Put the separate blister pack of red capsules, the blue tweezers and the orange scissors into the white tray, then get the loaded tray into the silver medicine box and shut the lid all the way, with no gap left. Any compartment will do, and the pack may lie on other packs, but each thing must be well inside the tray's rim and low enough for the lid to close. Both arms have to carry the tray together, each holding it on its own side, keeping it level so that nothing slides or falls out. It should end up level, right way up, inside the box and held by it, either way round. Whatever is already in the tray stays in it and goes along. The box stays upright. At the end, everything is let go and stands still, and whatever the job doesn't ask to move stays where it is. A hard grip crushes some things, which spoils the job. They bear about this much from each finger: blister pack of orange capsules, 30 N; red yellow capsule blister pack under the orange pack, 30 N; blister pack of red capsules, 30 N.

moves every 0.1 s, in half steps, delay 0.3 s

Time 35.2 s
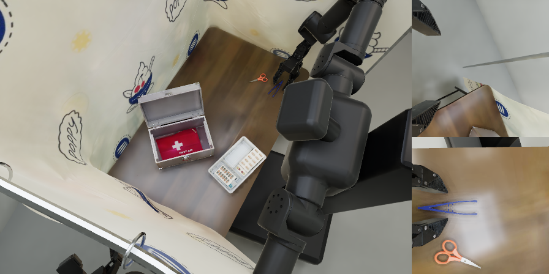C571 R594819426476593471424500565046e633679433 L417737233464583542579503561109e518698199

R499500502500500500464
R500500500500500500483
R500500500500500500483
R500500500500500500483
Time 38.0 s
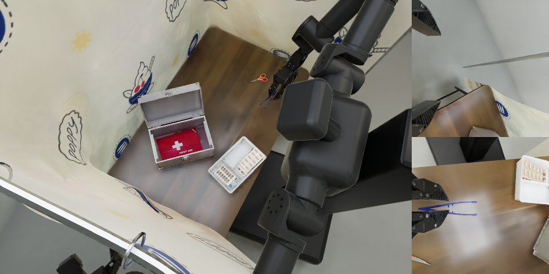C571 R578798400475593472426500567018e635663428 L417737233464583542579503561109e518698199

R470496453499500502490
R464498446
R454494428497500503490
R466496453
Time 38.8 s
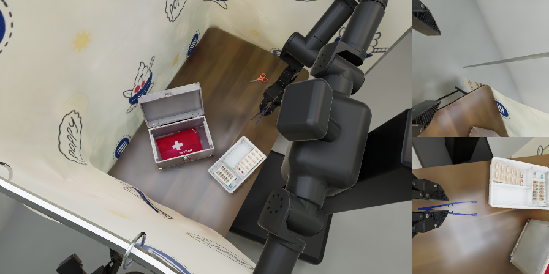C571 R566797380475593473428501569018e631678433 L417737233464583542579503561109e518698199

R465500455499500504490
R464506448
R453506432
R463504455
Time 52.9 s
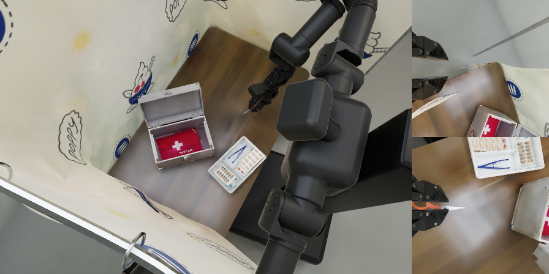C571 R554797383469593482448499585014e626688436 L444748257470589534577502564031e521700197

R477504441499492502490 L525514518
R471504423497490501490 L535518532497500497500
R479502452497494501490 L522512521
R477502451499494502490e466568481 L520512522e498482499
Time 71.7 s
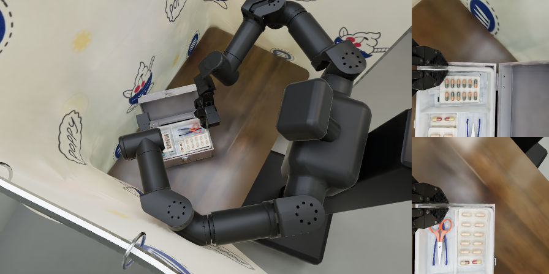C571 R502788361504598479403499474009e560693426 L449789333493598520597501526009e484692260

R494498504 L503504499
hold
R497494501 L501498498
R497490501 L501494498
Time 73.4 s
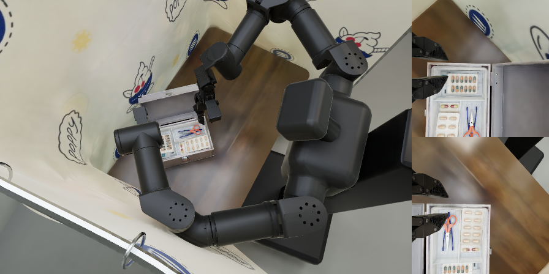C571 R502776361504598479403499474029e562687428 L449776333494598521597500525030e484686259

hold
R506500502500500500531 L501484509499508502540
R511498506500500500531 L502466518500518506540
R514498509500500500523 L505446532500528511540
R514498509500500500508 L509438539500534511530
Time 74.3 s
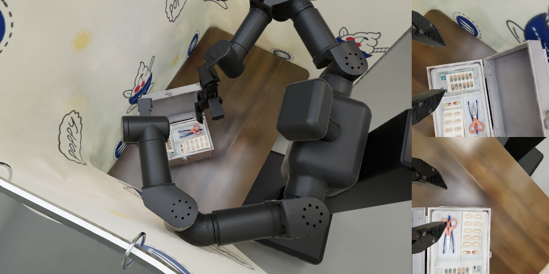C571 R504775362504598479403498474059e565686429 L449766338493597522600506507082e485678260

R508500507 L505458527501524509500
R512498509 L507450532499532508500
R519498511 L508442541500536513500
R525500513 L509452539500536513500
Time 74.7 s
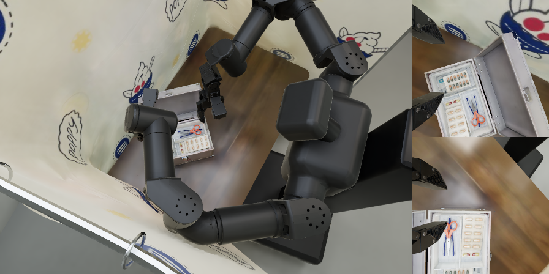C571 R506775363504598479403498474059e567686430 L450758342492597523599511491088e487671261

R527500514 L512466538498538510500
R525500513 L509474539498538510500
R525500513 L510484538500536511500
R527500514 L510490538500536511500
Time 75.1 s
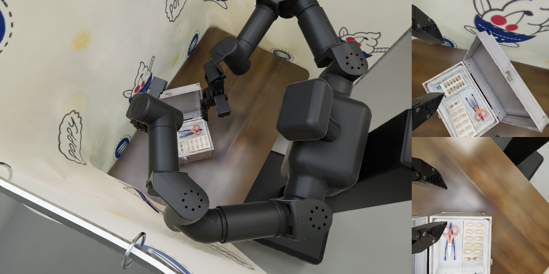C571 R510774364504598479403498474059e571686432 L451748349491596525593518467088e489665262

R527500514 L512498538498536510500
R525500513 L511502540498536510500
R526502511 L510508538498536510500e495516513
R526504510 L510514538498536510500e493522514
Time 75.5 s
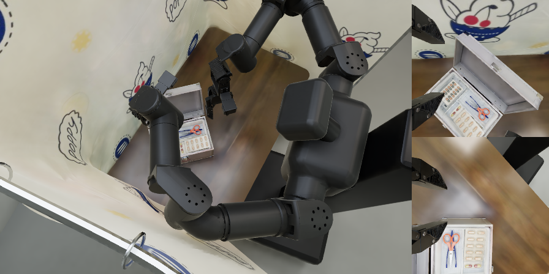C571 R515774367504598479403498474059e576686434 L453744357490596528579525444088e489663264

R526506510 L515522540499536508500
R526506511 L515524540501538509500
R524506509 L513528535499534508500
R523504508 L511528529498528506500
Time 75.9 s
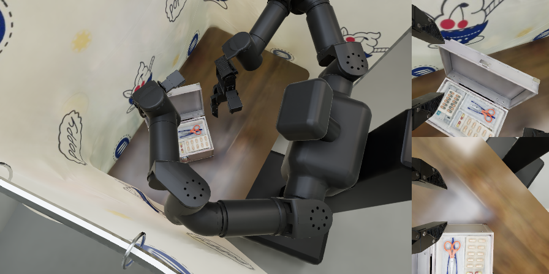C571 R520774369504598479403498474059e581686436 L454745364490595530560530426088e489665267

R519504507 L509524527498522506500
R509502503 L506516513499512502500
R508502503 L509514512499510502500e495518507
R507502505 L505514515499512504500
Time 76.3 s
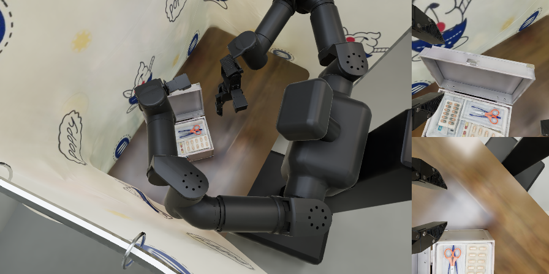C571 R525775370504598479403498474059e585686437 L455749371491594532540533414088e488668271

R509504503 L509514516499512502500
R509502503 L507510515501512503500
R509502503 L508512514501510503500
R507502505e508512503 L507514511499510502500
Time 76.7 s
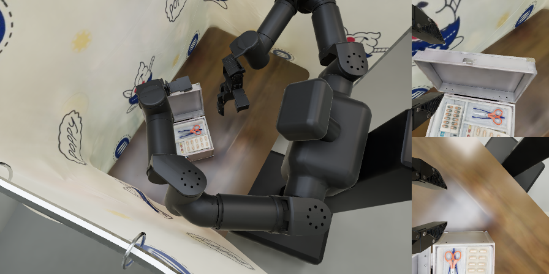C571 R526776371504598479403498474059e587686438 L455751373491594532532533411088e488671273

R508502503 L509512512497510501500
R504502499 L505508508
L506506507e497514501
L506504502e496514499
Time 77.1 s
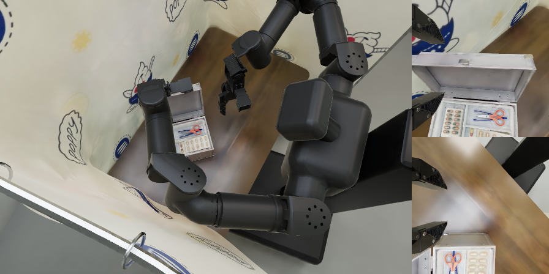C571 R528776371504598479403498474059e588687438 L456753375491594533525534409088e488672274

L506502502
L502502501
hold
hold
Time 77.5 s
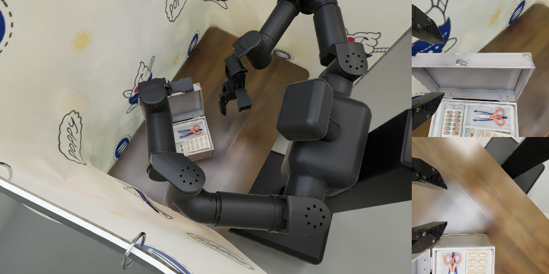C571 R528776371504598479403498474059e589688438 L456753376492594532523534409088e487674275

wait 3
L499520508
L496540516
L500554517
L498554516
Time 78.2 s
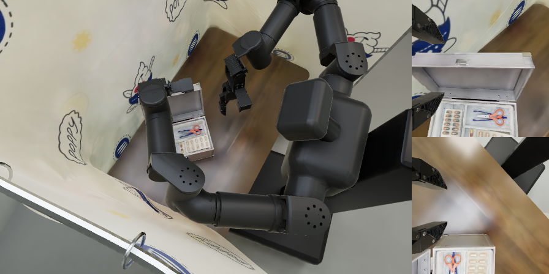C571 R528776371504598479403498474059e589688438 L456754376492594533524534409088e487675275

L500546513e499542515
L500536511e498540510
L508516496505500498500
L510500478506500500500
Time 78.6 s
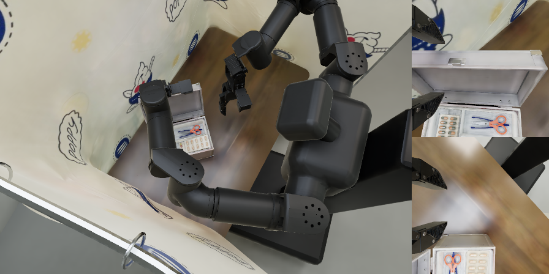C571 R528776371504598479403498474059e589688438 L455763379491594533523534409088e487680279

L510490448508500501500
L513482435511500504500
L510490448508500503500
L513492447508500503484
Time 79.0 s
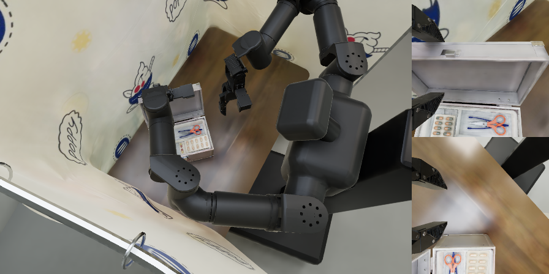C571 R528776371504598479403498474059e589688438 L457766377492593536523537410088e486683275

L514488437512500502484
L512492445508500501487
L514492445509500503494
L517482442515502505500
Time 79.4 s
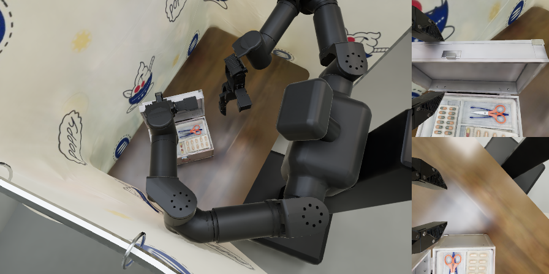C571 R528776371504598479403498474059e589688438 L459762367489589544522545413082e485681260

L510486450510500502500e514514426
L513504452512500502500e518524428
L520516446518500502500
L514520450511498500500
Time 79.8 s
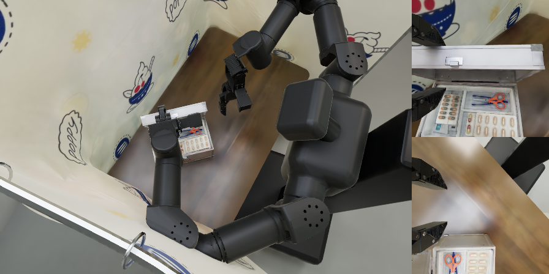C571 R528776371504598479403498474059e589688438 L461760356487585550521552417073e487681243

L513534460508500501500
L514544461513500505500
L513546458507498498500
L514544467507500498500
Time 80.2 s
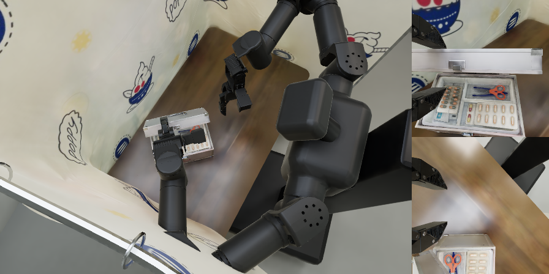C571 R528776371504598479403498474059e589688438 L463762348485580559519561423073e491685230

L508544473512500502500
L510558466510500502500
L511554470508500501500
L510542472
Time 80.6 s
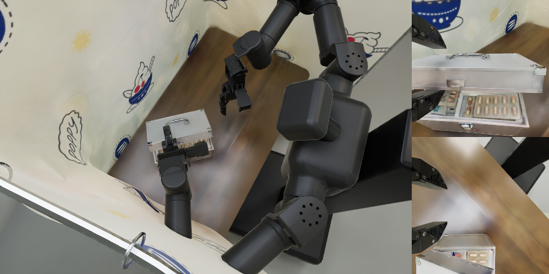C571 R528776371504598479403498474059e589688438 L465770342483574565518567428073e495690223

L511532470e516520478
L508524471e516516478
L508522473
L510506466
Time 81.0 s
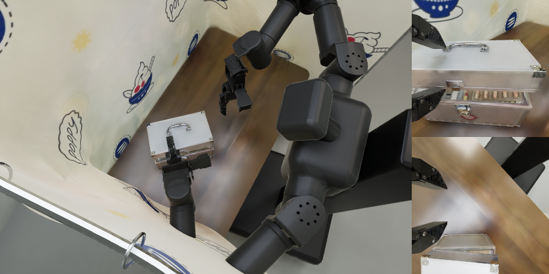C571 R528776371504598479403498474059e589688438 L467779336483571568517570431073e498694218

L512494455
L510466455
L509444458
L507428464
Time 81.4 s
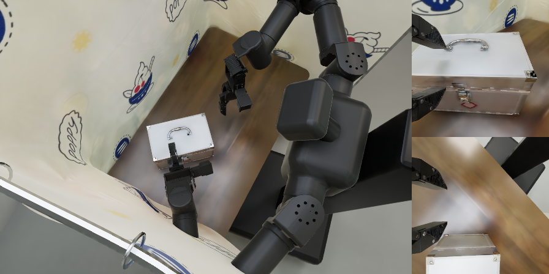C571 R528776371504598479403498474059e589688438 L469782330483571568517570431073e502696213

L505422468
L502450484
L497478497
hold
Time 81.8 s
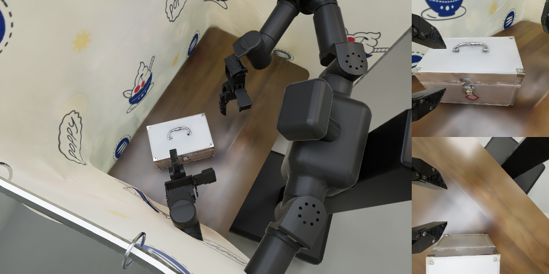C571 R528776371504598479403498474059e589688438 L471772321484572568518570430073e510694204

hold
hold
hold
hold
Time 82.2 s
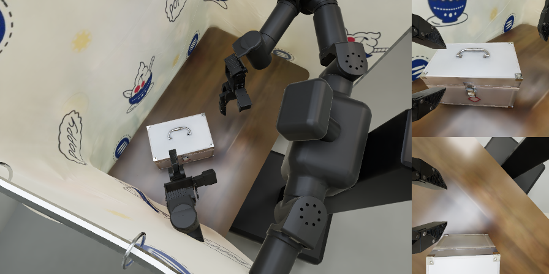C571 R528776371504598479403498474059e589688438 L471768320483571568518570431073e513693202

hold
hold
hold
hold
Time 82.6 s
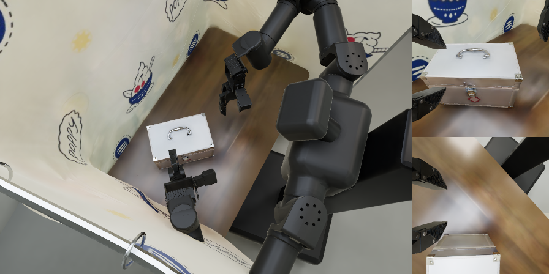C571 R528776371504598479403498474059e589688438 L471768320483571568518570431073e513693202

hold
hold
hold
hold
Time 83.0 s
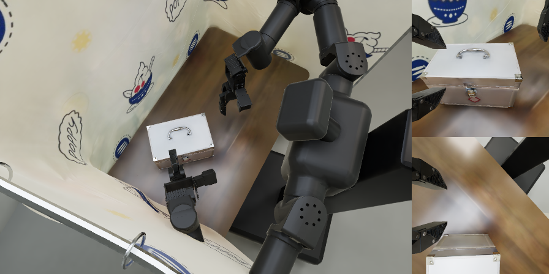C571 R528776371504598479403498474059e589688438 L471768320483571568518570431073e513693202

done
